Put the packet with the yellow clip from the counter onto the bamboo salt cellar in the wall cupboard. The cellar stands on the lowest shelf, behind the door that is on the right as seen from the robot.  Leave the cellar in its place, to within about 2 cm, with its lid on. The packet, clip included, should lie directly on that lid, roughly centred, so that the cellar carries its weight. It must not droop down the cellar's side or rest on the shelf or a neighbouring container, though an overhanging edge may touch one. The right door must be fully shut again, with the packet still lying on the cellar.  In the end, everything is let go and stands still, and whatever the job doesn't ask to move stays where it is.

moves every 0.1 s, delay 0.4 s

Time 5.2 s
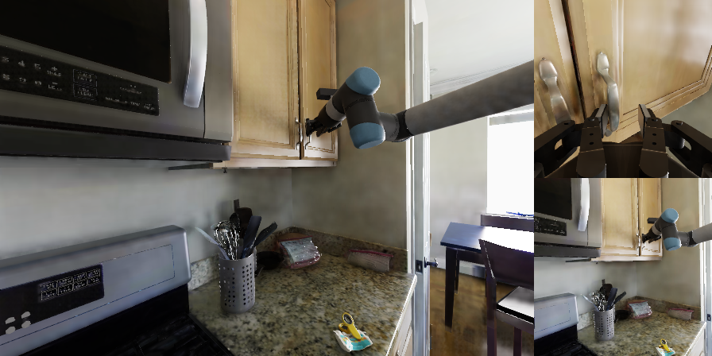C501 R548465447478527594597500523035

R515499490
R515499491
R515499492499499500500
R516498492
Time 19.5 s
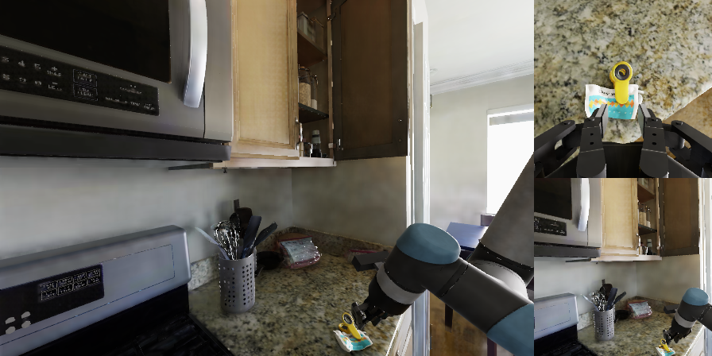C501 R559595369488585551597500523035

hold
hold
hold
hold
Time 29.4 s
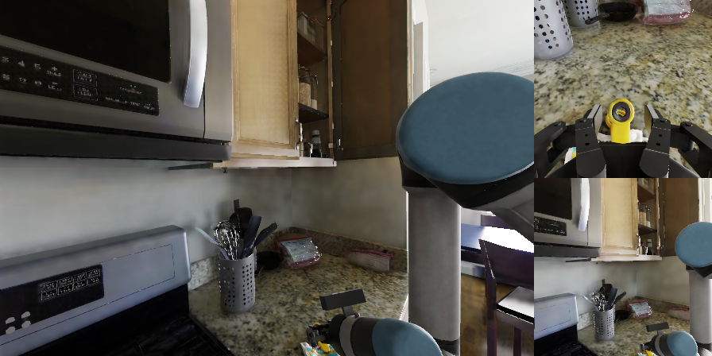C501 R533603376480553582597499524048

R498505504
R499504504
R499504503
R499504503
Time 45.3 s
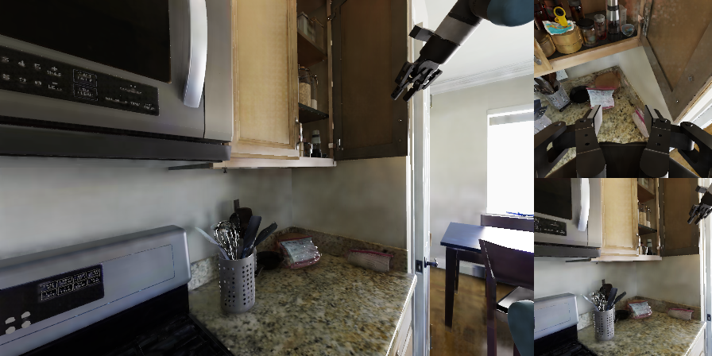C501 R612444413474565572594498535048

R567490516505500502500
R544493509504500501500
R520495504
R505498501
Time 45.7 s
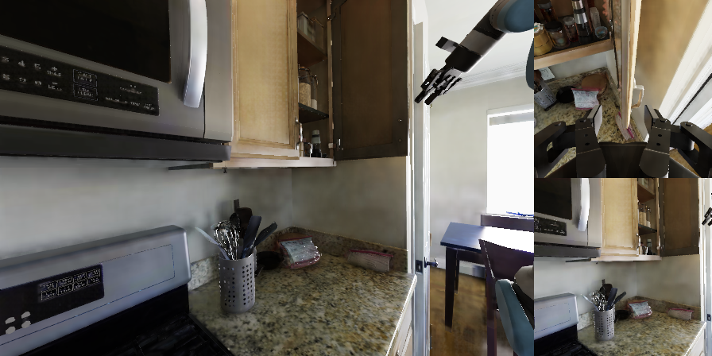C501 R642442427470564571592500539048

R500498500
R500498500
R500498500
R500498500
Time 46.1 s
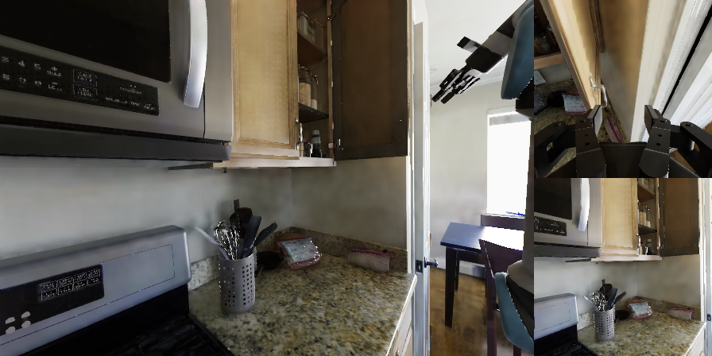C501 R657441430469560573592500539048

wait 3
R497500506500500500487
R494500511500500500487
R491500515500500500487
R492500514
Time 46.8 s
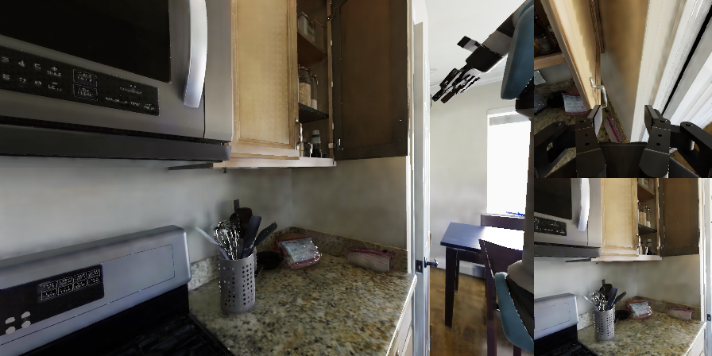C501 R657440430469560573592500539048

R492500514
R492500514
R491500514
R491500514
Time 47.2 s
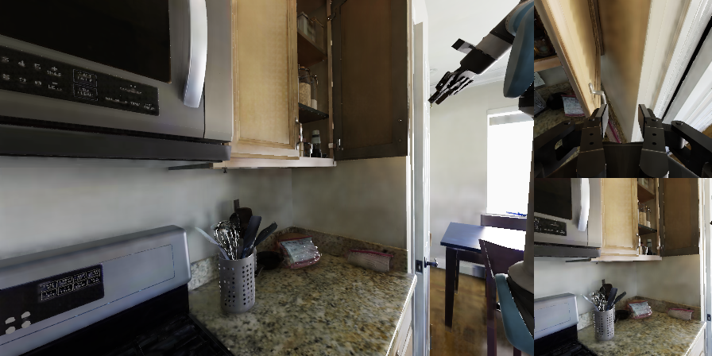C501 R655440434469560574592500539035

R489500513
R488500512
R487500512
R488500511
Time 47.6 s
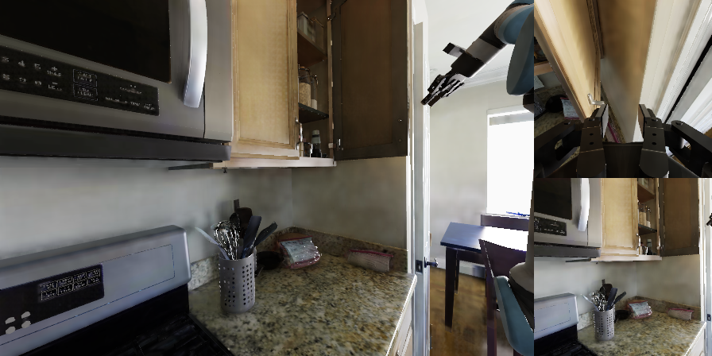C501 R653440439469560574592500539035

R486500506
R485500500
R484500496500501501500
R484500493
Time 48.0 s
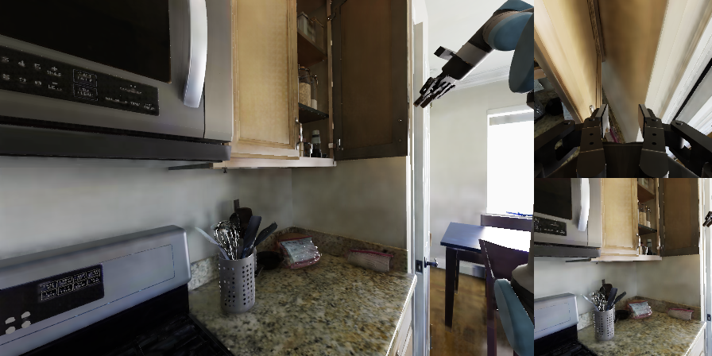C501 R649440443469560574592500539035

R483501492501501501500
R485501492
R485501493501501500500
R486500492
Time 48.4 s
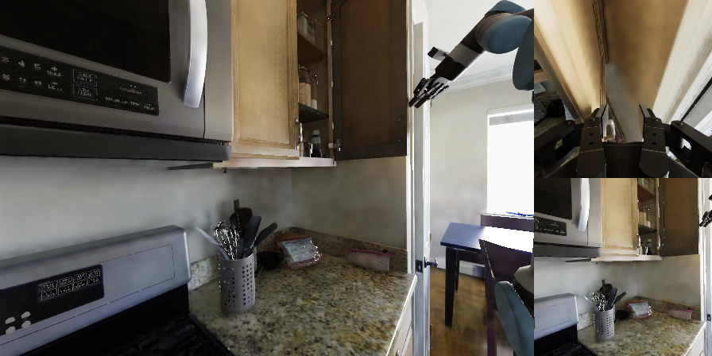C501 R644440444469560574592500539035

R484501491501501500500
R485501491
R484501492501501500500
R484500493
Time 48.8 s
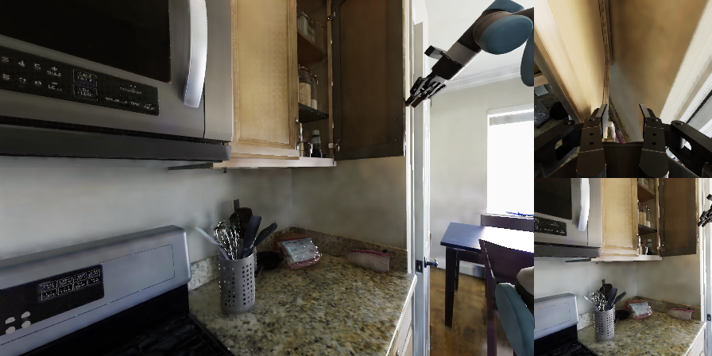C501 R639440441469559575593500538035

R483500493501501500500
R484501492
R484501492501501500500
R483501493
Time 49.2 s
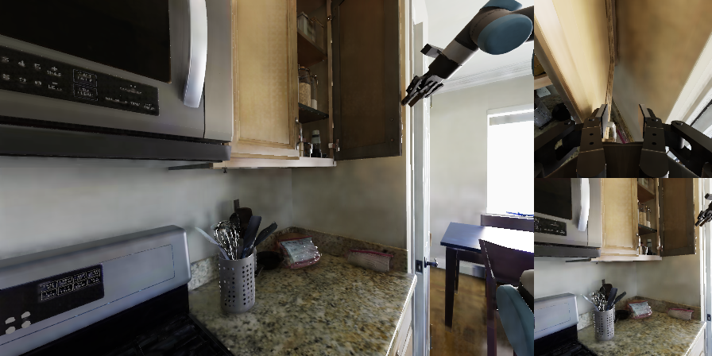C501 R634440439470558576593500537035

R483501494501501501500
R484501494
R484501494501501500500
R483500494
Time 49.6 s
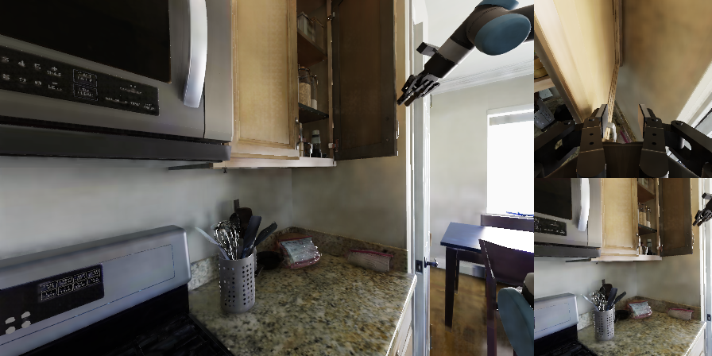C501 R628440436471557576593500536035

R482501494501502500500
R483501494
R483501495
R484501495
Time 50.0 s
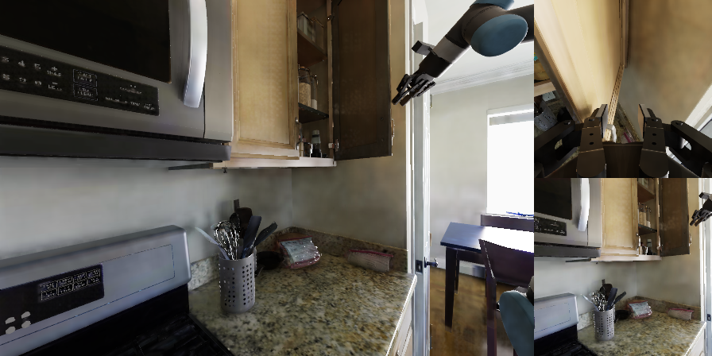C501 R624440435471556577594500535035

R483501495501501500500
R484501495
R483501496
R483501497501501501500
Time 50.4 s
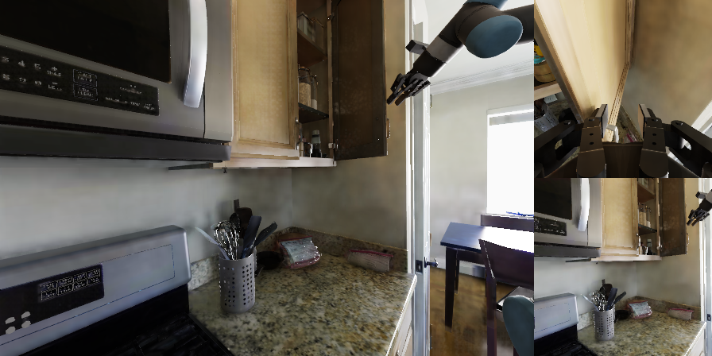C501 R617440433472556578594500534035

R482501497
R484501497
R484501497501501500500
R483501498
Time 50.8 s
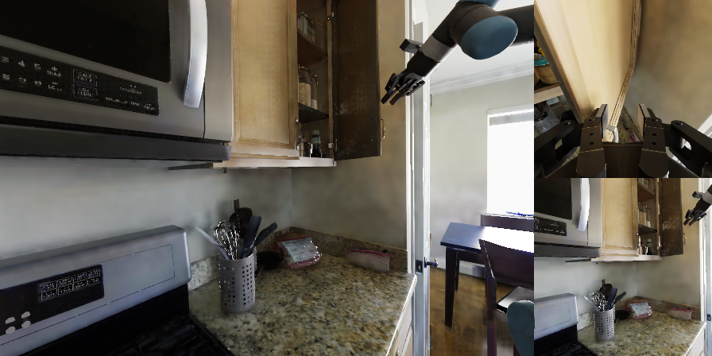C501 R611440432473555579594500533035

R482502499
R483502499
R484501499501501500500
R484501500
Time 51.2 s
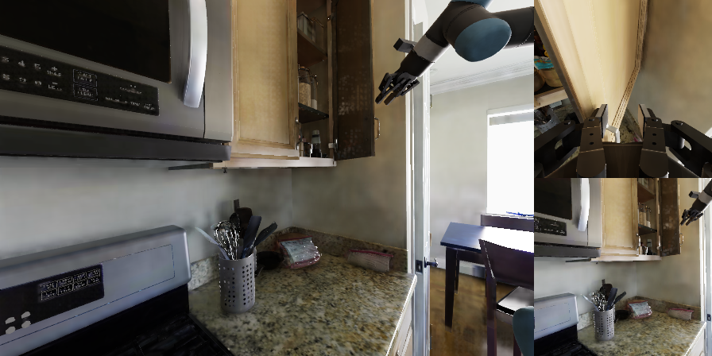C501 R606440431473554580595500532035

R483501500501502500500
R484502500
R484500500501501501500
R484500501
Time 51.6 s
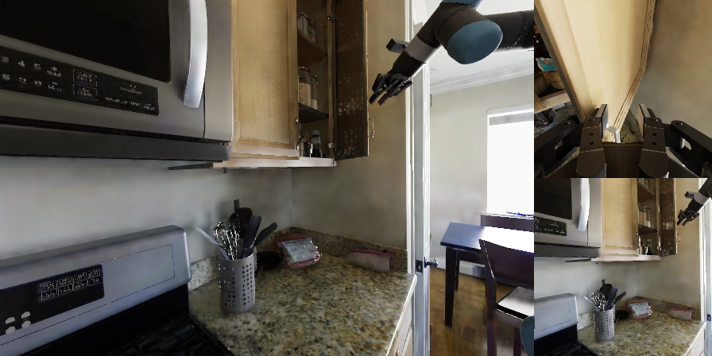C501 R600440431474553580595500531035

R483500502501501501500
R485501501
R485500501501501500500
R485500501
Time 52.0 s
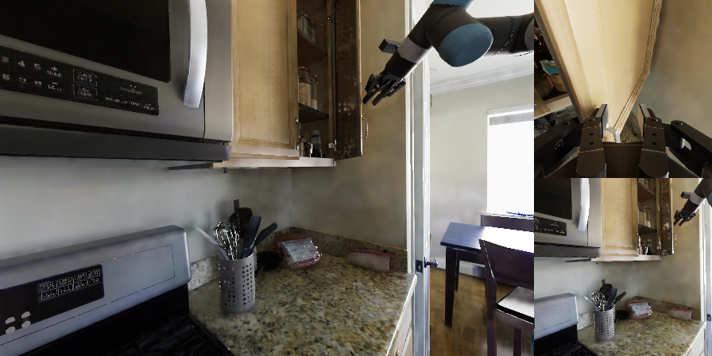C501 R594440431475552582596500529035

R483500502502501500500
R485500502
R485499503
R485500503501501500500
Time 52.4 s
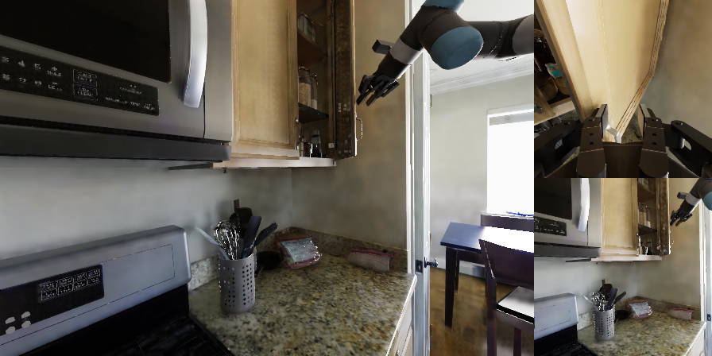C501 R589441432475551582596500529035

R483500503
R485500502
R485500503501501501500
R485500504
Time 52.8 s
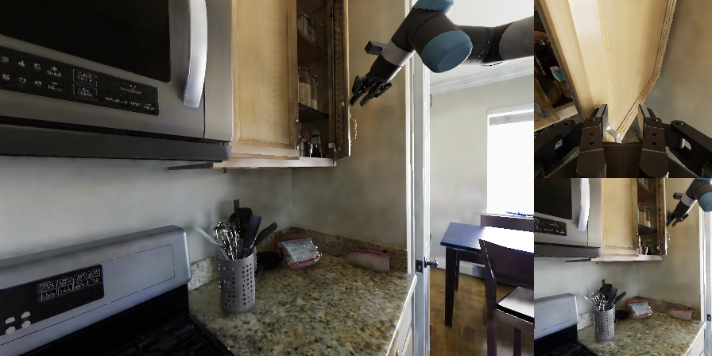C501 R584440433476550583596500528035

R483500505
R486500504501501500500
R486500504
R486500504
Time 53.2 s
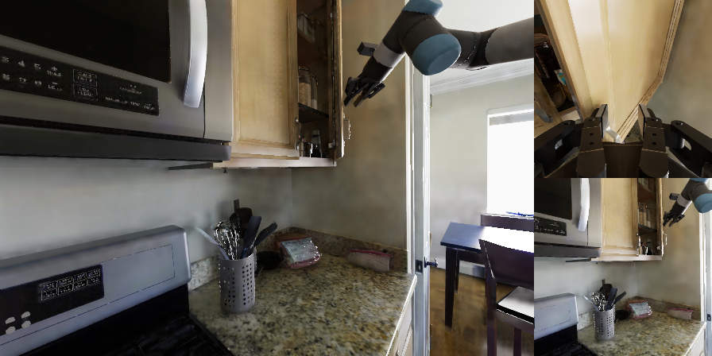C501 R578441434477549584596500527035

R483500505501501500500
R486499504
R486499505
R486499506501501501500
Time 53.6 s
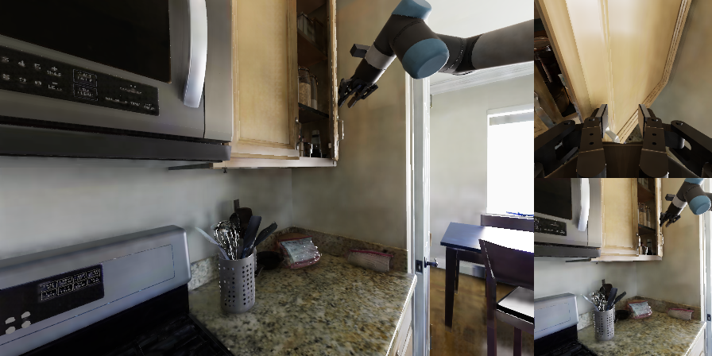C501 R573441435478548585597500526035

R483500506
R486500505
R486500505501501500500
R486500507
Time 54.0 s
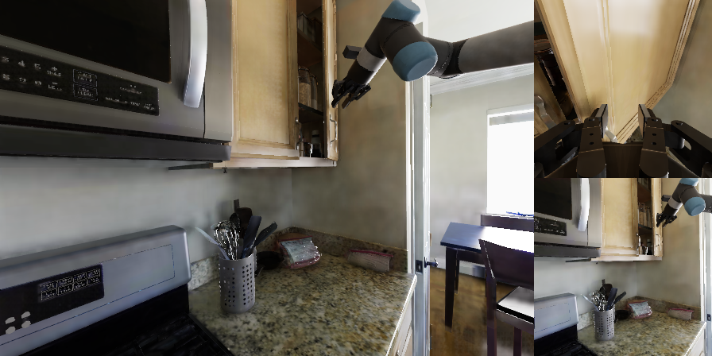C501 R568441437478547585597500525035

R484499507502502500500
R487499506
R487499506
R486500507
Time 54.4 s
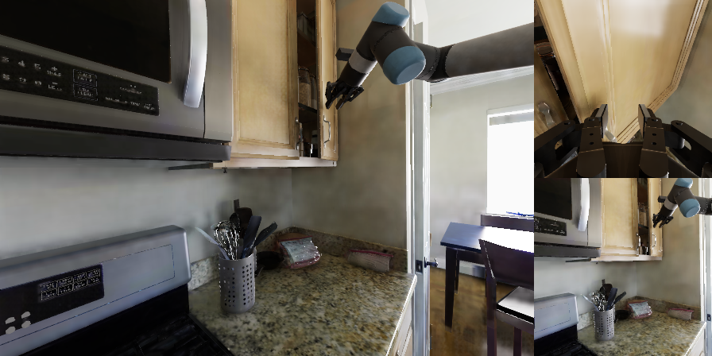C501 R563441440479547586597500523035

R485500508501501500500
R486500507
R488499507
R489500506501501501500
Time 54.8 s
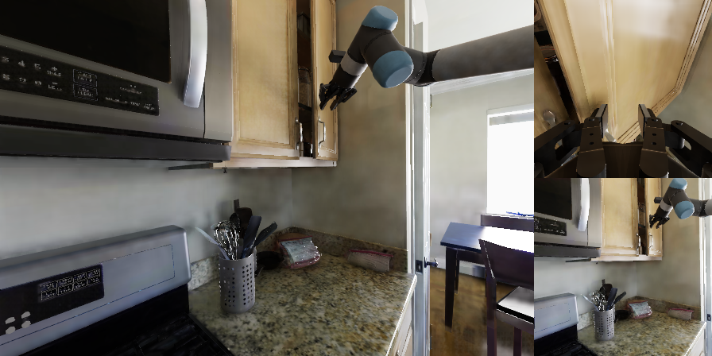C501 R559441442480545587598500522035

R490500506
R490500505
R491500505
R492501504
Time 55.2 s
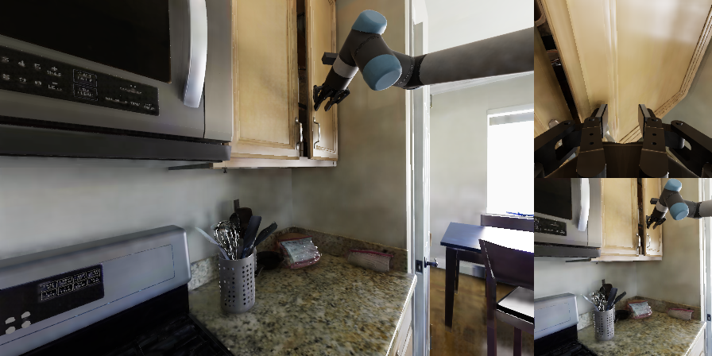C501 R554441445481545588598499521035

R493501504
R494500504501501500500
R494500504
R494500503
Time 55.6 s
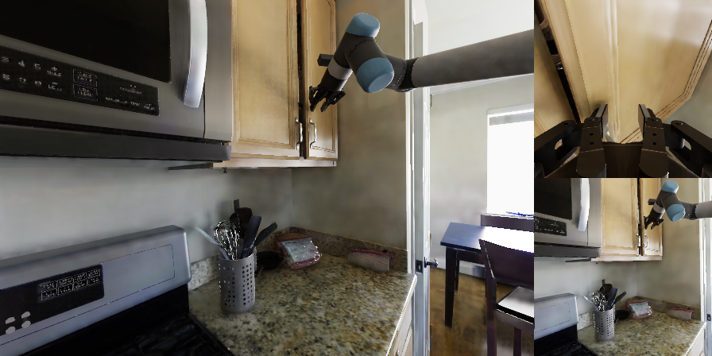C501 R551441447482544588598500521035

R494500503
R495500502
R496500502
R496500502
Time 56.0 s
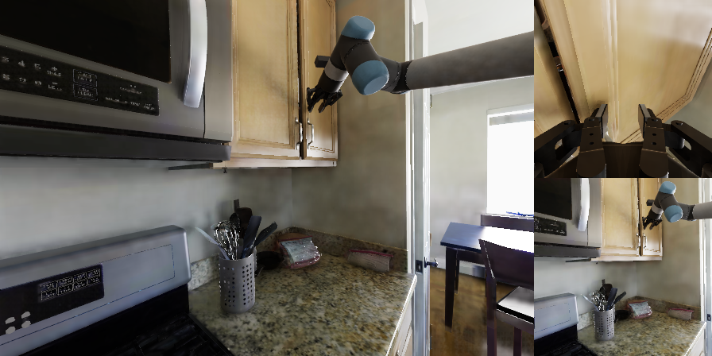C501 R550441448482543588598500520035

R496501502
R496501501
R497501501
R497500501
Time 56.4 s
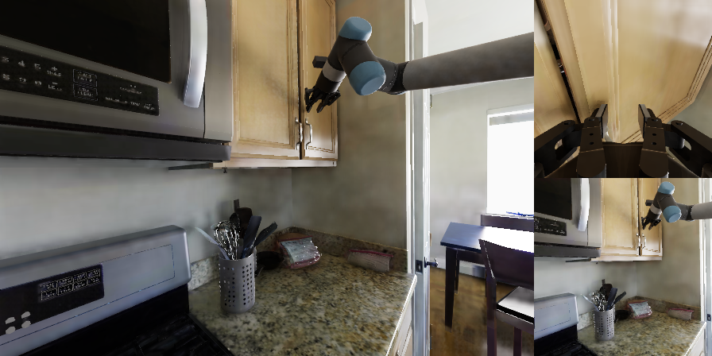C501 R548441450482543588598500520035

R497500502
R497500501
R497501501501501500500
R497501501
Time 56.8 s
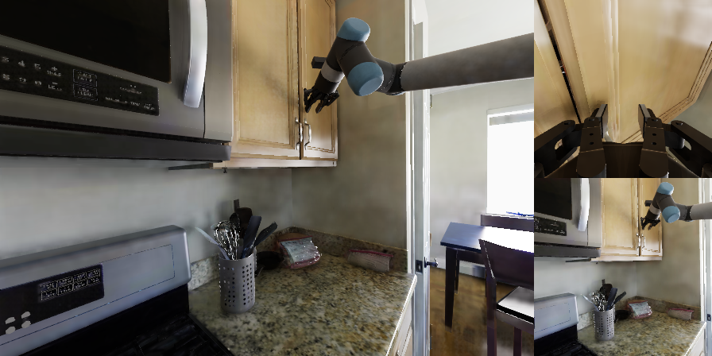C501 R547441450482543588598500520035

R496501502
R496501502
R496501501
R498501501
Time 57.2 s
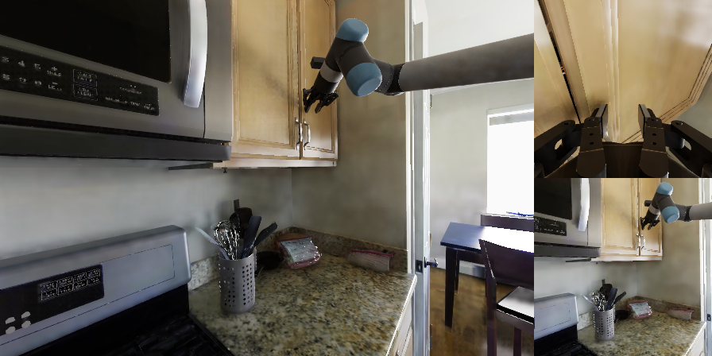C501 R547441451483543589598500519035

hold
hold
hold
hold
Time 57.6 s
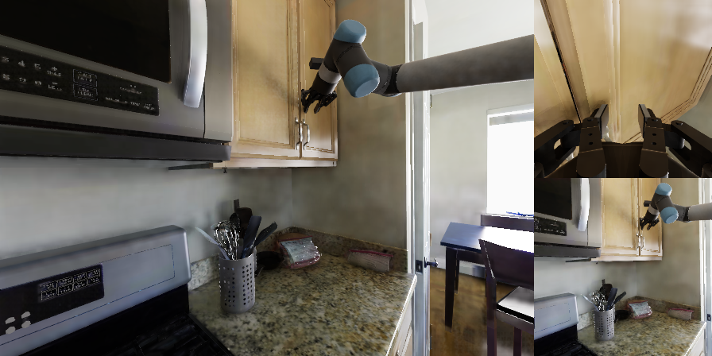C501 R546441451483542589598500519035

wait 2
R507499490
R524498467
R539499446
R537500448
R521500470
R507499490
R502499499
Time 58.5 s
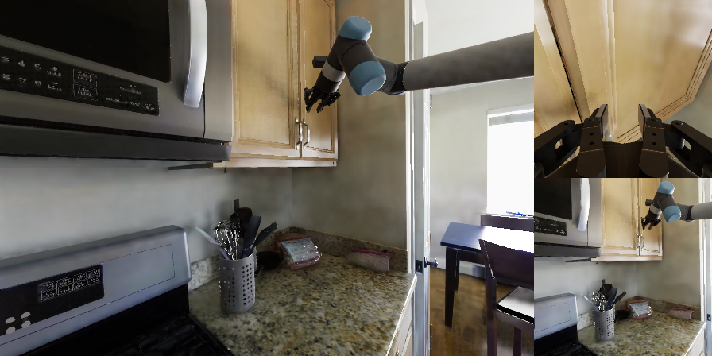C501 R548441448483543589598500519035

hold
hold
hold
hold
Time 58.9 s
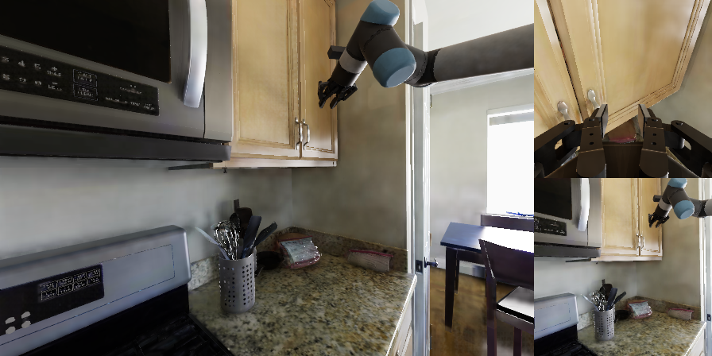C501 R557441435483543589598500519035

hold
hold
hold
hold
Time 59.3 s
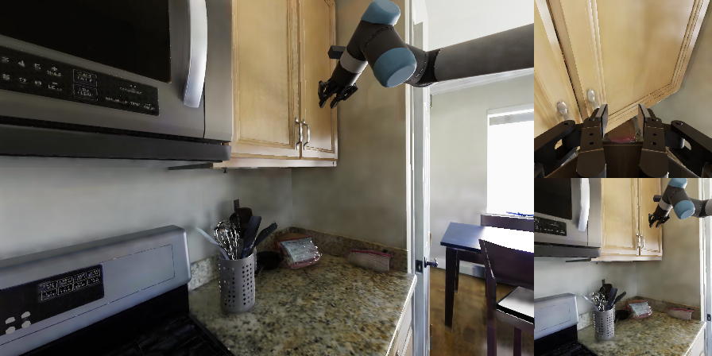C501 R557441435483542589598500519035

hold
hold
hold
hold
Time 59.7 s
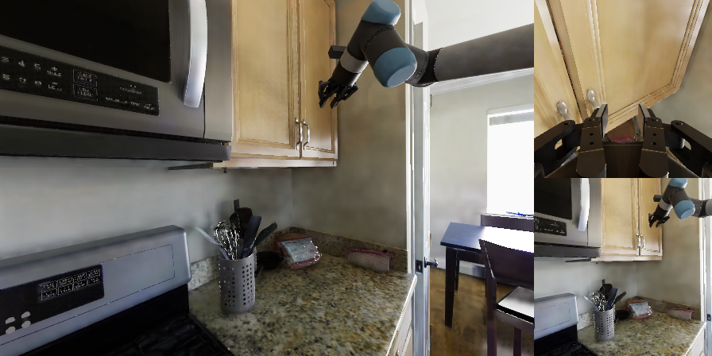C501 R557441435483542589598500519035

hold
hold
hold
hold
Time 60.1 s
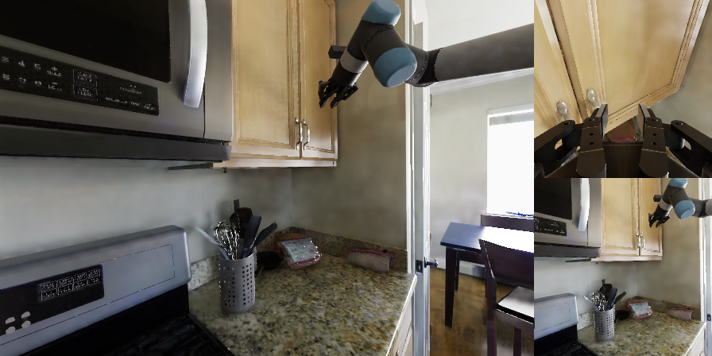C501 R557441435483542589598500519035

done
